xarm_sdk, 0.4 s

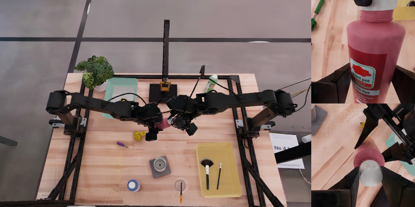R 7 -50 196, 0 58 -82, 69 60 42, 26. L 7 0 131, 3 -63 -77, -100 -1 -3, 47. Camera -296 12 1025, 43 2 -90, 1 -100 -1
right.set_servo_cartesian([6.7, -49.5, 196.3, 152.8, -23.5, 142.5])
right.set_gripper_position(277)
left.set_servo_cartesian([6.6, 0.2, 130.7, -178.1, -39.4, -90.7])
left.set_gripper_position(505)

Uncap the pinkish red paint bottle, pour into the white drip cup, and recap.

right.set_servo_cartesian([6.5, -55.5, 203.7, 150.8, -20.8, 148.2])
right.set_gripper_position(135)
left.set_servo_cartesian([6.5, 0.2, 130.7, -178.1, -39.4, -90.6])
left.set_gripper_position(376)
